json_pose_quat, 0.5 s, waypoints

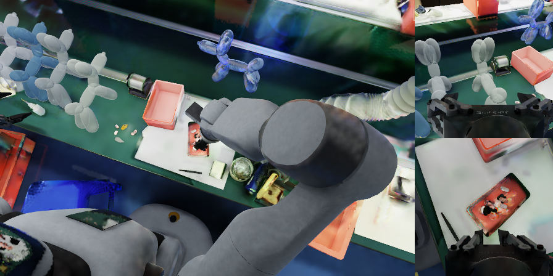R 402 -98 110, 5 16 -99, 94 -35 0, 25. L 296 463 275, 75 -29 -60, -37 -93 -2, 102. Camera 144 -198 966, 31 11 -94, 33 -95 0
{"right": {"position": [0.402, -0.098, 0.110], "rotation": [0.049, -0.818, -0.570, -0.066], "gripper": 0.025}, "left": {"position": [0.296, 0.463, 0.275], "rotation": [0.078, 0.877, -0.173, 0.442], "gripper": 0.102}}

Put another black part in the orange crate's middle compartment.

{"right": {"position": [0.398, -0.074, 0.083], "rotation": [0.051, -0.818, -0.569, -0.066], "gripper": 0.024}}
